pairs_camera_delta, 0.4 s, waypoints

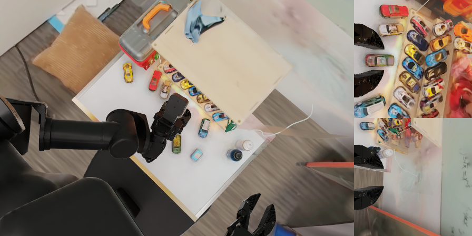R 222 222 821, 53 -57 63, 77 63 -8, 35. L 6 -29 1064, 29 -39 87, 86 51 -5, 43. Camera 1097, -1 -9 -100

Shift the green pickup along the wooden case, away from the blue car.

R: position x=+0 y=+0 z=+0 grip=+1 | L: position x=+2 y=+3 z=+18 rotation rx=+0.0 ry=+0.1 rz=+0.1 grip=+1
